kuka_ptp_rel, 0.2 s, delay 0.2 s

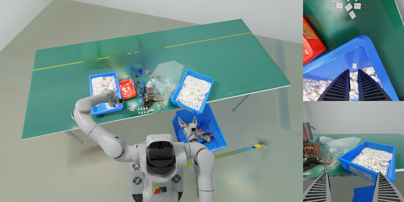R joints -129 2 8 -163 4 -16 6, 332 -256 172, 92 1 -38, 2 -100 2, 119. L joints -67 51 152 -99 -20 19 -38, 558 362 35, 23 8 -97, -94 28 -20, 20. Camera -187 48 1417, 48 -2 -87, -5 -100 -1

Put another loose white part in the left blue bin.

R: GRIP(119.1)
L: PTP_REL {A1 -3.95, A2 0.56, A3 -0.17, A4 -1.30, A5 -2.05, A6 0.94, A7 -4.25}
L: GRIP(21.5)
